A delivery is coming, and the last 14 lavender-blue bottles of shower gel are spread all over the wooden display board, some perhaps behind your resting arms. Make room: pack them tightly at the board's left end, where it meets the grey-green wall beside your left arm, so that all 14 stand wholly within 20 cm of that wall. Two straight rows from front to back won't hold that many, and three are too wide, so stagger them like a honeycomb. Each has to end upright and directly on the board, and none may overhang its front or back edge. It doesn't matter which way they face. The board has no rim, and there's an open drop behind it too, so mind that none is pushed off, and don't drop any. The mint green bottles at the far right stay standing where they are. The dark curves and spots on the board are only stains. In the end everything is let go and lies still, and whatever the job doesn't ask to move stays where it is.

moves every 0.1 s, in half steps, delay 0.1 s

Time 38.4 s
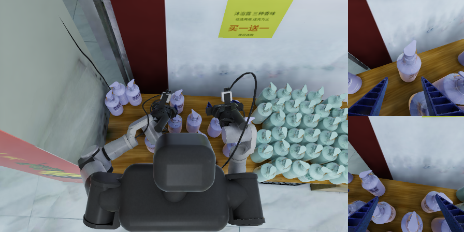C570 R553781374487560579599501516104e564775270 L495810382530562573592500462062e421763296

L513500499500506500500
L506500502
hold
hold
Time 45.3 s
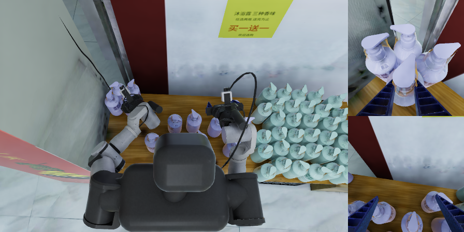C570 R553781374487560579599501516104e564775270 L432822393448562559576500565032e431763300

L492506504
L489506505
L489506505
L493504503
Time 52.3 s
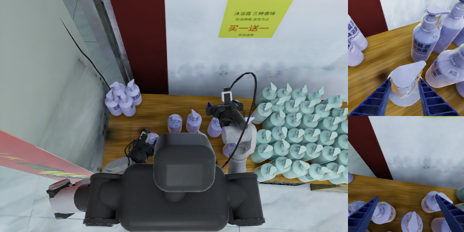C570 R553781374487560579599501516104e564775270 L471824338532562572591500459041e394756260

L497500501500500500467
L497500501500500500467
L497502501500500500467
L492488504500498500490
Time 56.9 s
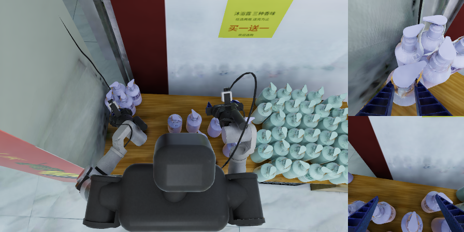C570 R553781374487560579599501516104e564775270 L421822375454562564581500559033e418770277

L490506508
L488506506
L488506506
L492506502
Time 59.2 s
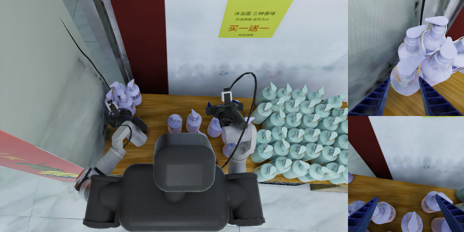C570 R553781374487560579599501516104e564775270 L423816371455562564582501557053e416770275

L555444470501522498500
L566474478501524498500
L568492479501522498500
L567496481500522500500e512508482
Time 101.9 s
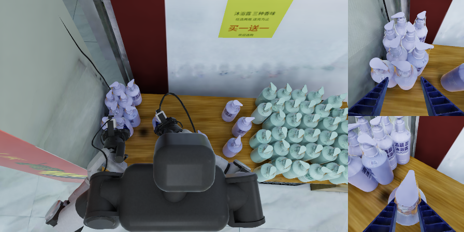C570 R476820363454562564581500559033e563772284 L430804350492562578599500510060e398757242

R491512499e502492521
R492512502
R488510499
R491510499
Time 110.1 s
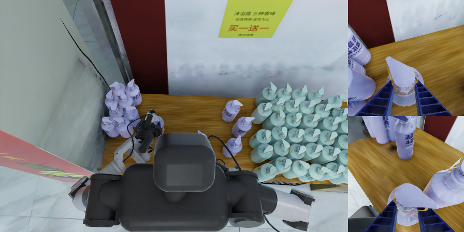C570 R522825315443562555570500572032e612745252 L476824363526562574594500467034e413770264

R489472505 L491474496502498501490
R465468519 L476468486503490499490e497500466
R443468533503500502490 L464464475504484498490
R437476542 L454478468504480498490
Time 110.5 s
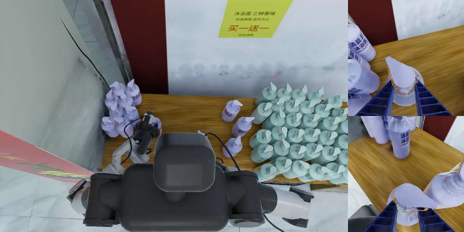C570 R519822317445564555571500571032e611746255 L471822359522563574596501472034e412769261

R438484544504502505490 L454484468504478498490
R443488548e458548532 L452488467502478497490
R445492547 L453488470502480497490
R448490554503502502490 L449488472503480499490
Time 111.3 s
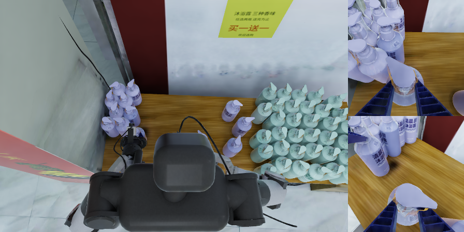C570 R498821335447563556573501568032e594763272 L449820344497563578600501503034e414766238

R451490556e449524535 L444490479503480499490
R451490556 L443488485503480499490
R456490557504504501490 L441488486503480499490e517490468
R471490538 L463490494504488501490e516496477
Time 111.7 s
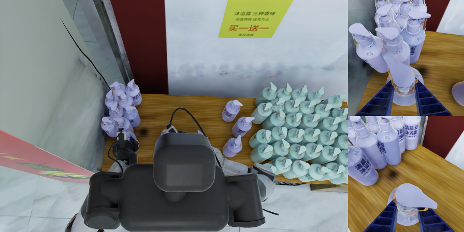C570 R489821345448563557574501567032e584767279 L437821339486563576598500518034e415763230

R474492531 L469492503504490501490
R473496535 L467494506504488498490
R468490536 L462496503503486499490
R476490527 L474496502502492501490
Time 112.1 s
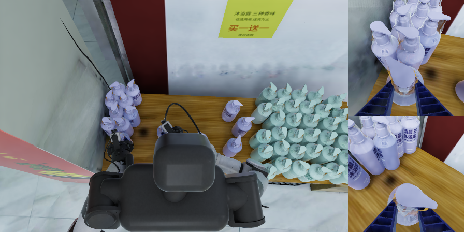C570 R484822350449563558575500566032e578769283 L430821338479563575596500527034e417763227

R481492521502502504490 L478496507502494501490
R482492522 L479496510503494499490
R482488522 L482494512503494499490
R484488520 L488494511504496501490
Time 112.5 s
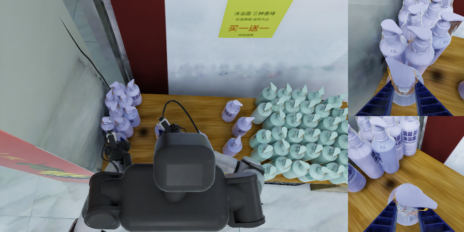C570 R481823354449563558576500565032e574769286 L425822337475563574595500531034e418763227

R484490516 L488494511504496501490
R484490516 L488494511502496501490
R484488516 L488492511
R484488516 L488492511504496501490
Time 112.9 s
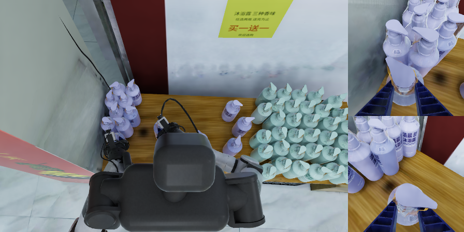C570 R479823356449563559576500565032e572769287 L423822338473563573594500534034e418763228

R486488513 L492492509
R492488509 L499492509
R493486507 L500490507
R493486507 L500490507
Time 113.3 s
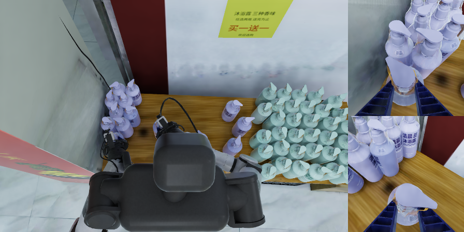C570 R479824356449563559576500565032e571769288 L422823338472563573593501536034e419764228

R493486507 L500490507
R493486507 L500490507
R494488505 L500492507
R496492502 L499494504
R497496501 L501496503
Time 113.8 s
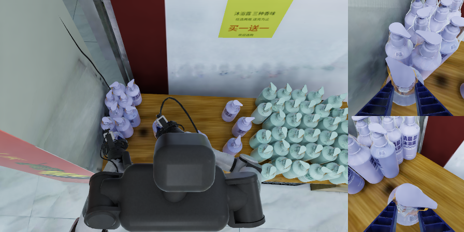C570 R478822357448562559576501565032e571769288 L422822339472562573593500536034e419764228

hold
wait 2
R492502509 L492502509
R484504516 L484504513498500499490
R485506519 L481506514
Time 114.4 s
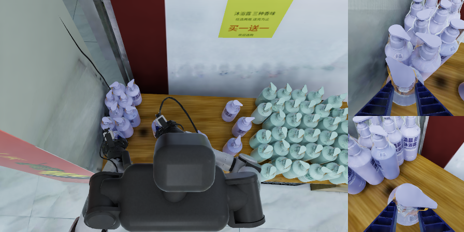C570 R476822358448562559575501566032e570769289 L421821340472562574593499536035e418764229

R492506512 L485506507
R494506508 L488508504
R494506508 L489508505
R493506510 L488506506
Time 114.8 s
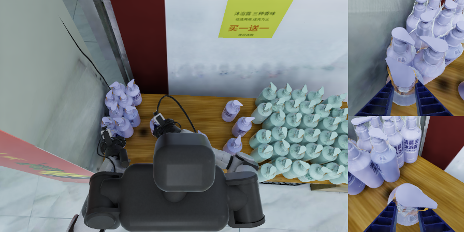C570 R474823361448562559575501566032e567769291 L419822342472562573593500536035e416764231

R493506510 L491506506
R495506507 L493506503
R499508504e500494514 L494508501
R501510503e500492514 L494510501
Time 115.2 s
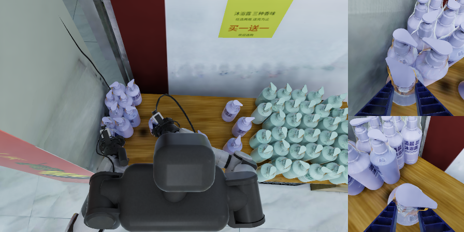C570 R472823362448561559576501565032e566768292 L417823343472562573593500536035e415764232

R501508503 L494508501
R503506502 L497504501
R503504499
hold
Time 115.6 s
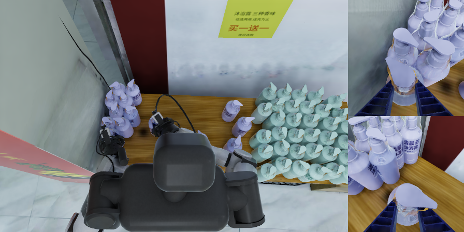C570 R472824362448562559576501566032e566768293 L417824344472562573593500536035e415764233

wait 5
R502502501501500498523 L498500499500500500520
R502500501501500498523 L500500500500500500520
R501502498498500499519 L501502498498500499516
R504506498 L502508494
R504504501 L499506494
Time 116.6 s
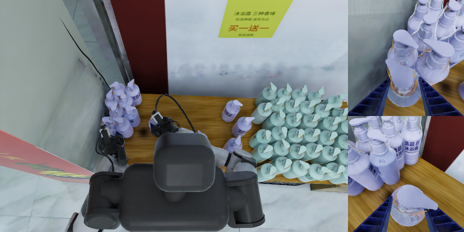C570 R472824363448561559575500566053e566768294 L417823344472562573593499535053e415764233

R503504499 L501504496
R503504499 L501504496
R518484481 L507490483
R532464464 L512476469
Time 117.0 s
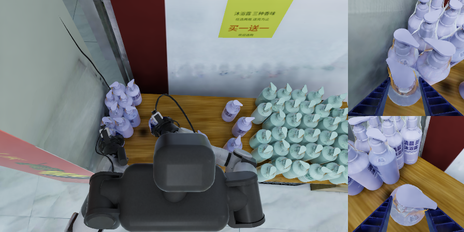C570 R474823362449562560576500565054e567768293 L417823343472563573593500536053e415764232

R519474472 L510482478
R513466477 L509480480
R524450473500502500500 L510470471
R524442473 L513468470
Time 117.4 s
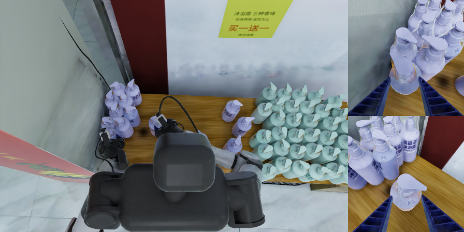C570 R479816357449562560576499565054e573767291 L419819338472563573593500536053e414761228

R535460471501502503500 L518460478500512500500
R552476470 L523450484500524500500
R562492467 L534462499502524501500
R558494469499504502500 L544480511502522501500
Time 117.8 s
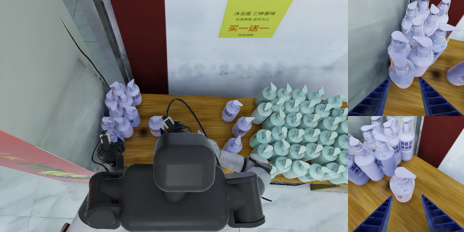C570 R488809351450562560576499564054e582765287 L423811334480563575597500526053e410755224

R558498469e549490451 L551492514501522498500
R558498469 L551494514501522498500
R560502469500502500505 L553498515501522498505
R558500469500502500505 L553498515501520498505e494510520
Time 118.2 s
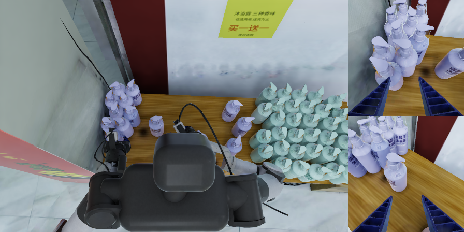C570 R502809344451562562578499563056e595761277 L434809337494562578600500508055e406755227

R559500468 L550500515500520500500e495510521
R559500470499504502500 L550502515500520500500
R559502470 L549502514500522500500
R558502469 L550502512501522498500
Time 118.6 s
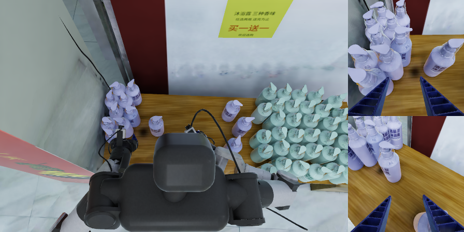C570 R515809338452562562579500561058e605753268 L444809340506563578600500493057e403756233

R560502469500502500500 L549500514503522499500
R560500469e535452446 L550502512500522500500
R559502468500502500505 L549502514500520500505
R559502470500504500505 L547500516500520500505
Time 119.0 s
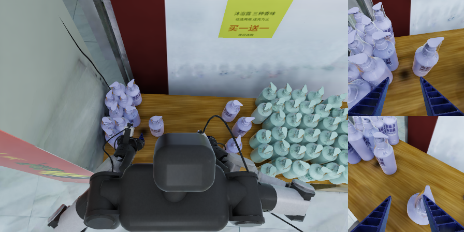C570 R526810333452561563579500561059e613744259 L453809342516562577598500479058e401757239

R535502481 L530500509500512500500
R529500483 L524500507503510499500
R531498483 L530504506500512500500
R535502481 L529502508500512500500
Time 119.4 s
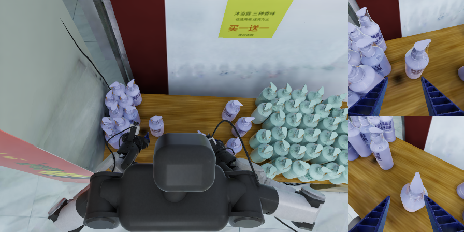C570 R535810328453561563580500560062e617736252 L461809344525562574595500468062e399758245

R524502487 L517500507500508500500
R521504490498502499500 L514502505500508500500
R518502491 L515500503500506500500
R517502493 L513500502500506500500
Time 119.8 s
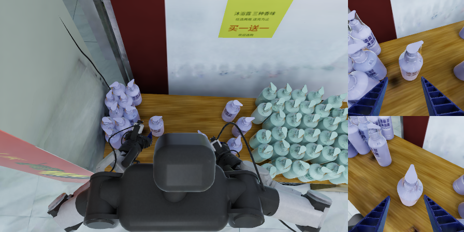C570 R540810326454562564581500559062e618731249 L464809345529562573593500463062e398759249

R515502493 L511500502
R512502494 L508500503500504500500
R512502494 L509502501
R512502494 L509502501500504500500
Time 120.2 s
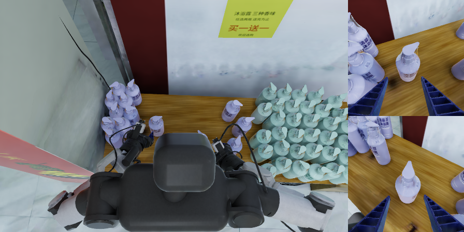C570 R542810325454562564581500559062e619728248 L466810346531562572592500461062e398759250

R512502494500502500500 L511500502
R508502496 L506500502
R504502498
hold
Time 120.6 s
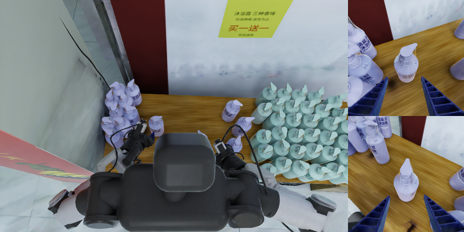C570 R544810324454562564581500559062e618728247 L467809346532562572592500460062e399759252

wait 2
R488516514 L509516518
R477530530 L518530537
R471536538 L523536545
R470538540 L523538545
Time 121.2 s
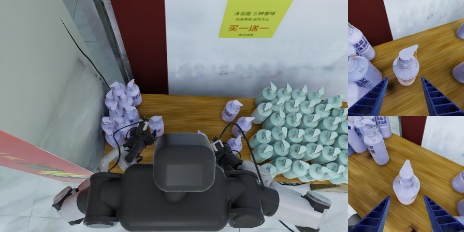C570 R541814328454562564581500558062e617734250 L470814351532562572592500460062e402762255

R470538540 L521540546
R472538541 L521540546
R476532535 L517532539
R482526526 L513526531
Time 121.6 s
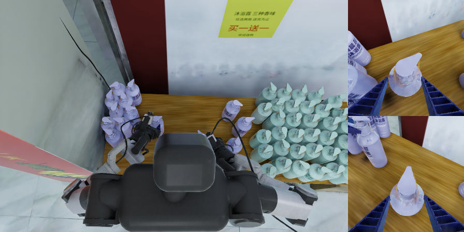C570 R535822337454561564581500558062e613744257 L474822360532562572592500460062e408767263

R491514513500500500460 L507514517500502500460
R498506503500500500460 L502504504500502500460
R498502499500500500460 L500498500500500500460
R498500499500500500467 L500498500500500500466
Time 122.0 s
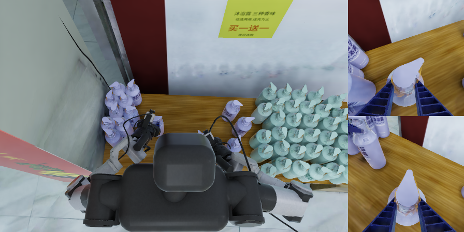C570 R533824339454561564581500558034e611747259 L476824363532562572591500459035e410768266

R498500499500500500467 L500500500500500500466
R498500499500500500467 L500500500500500500466
R493486503 L498492499
R488472504 L496484499
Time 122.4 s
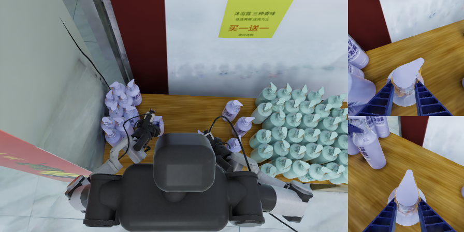C570 R533824339455562564581500558034e610748260 L475824363532562571591500459034e409768266

R461468517 L486474495501498498490
R435468528 L480464494504494498490
R422474531504498505490 L472468491504490498490
R425482531 L467478487504488498490
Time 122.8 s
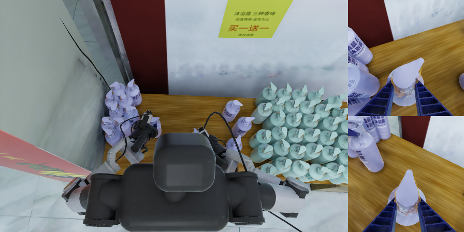C570 R526821341455563564582500557034e608751264 L471822360529563572593500462034e407766263

R428488533 L461486486503488499490
R431490533 L461486486504488498490
R431488533 L461484486504486498490e503498453
R431488533 L461486486504488498490e506498453
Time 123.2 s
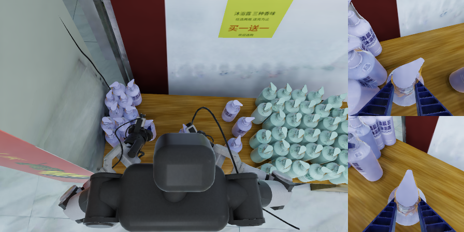C570 R512821347455563564582500558034e598760271 L463821355523563574596500471034e406765255

R430488532 L463486487504488498490
R430488532e437532527 L463488487504486501490
R431490533e437528524 L465488488506486499490
R434490532 L463492487504488498490
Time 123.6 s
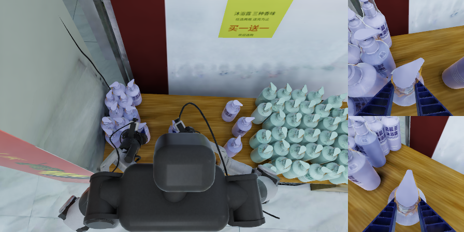C570 R497821352455563563582501558034e585767277 L454821350514563576598500482034e407764245

R460488523 L479490495504494498490
R465490519 L484488499504494498490
R462496523 L481486499506494499490
R455492523 L478490497504494501490
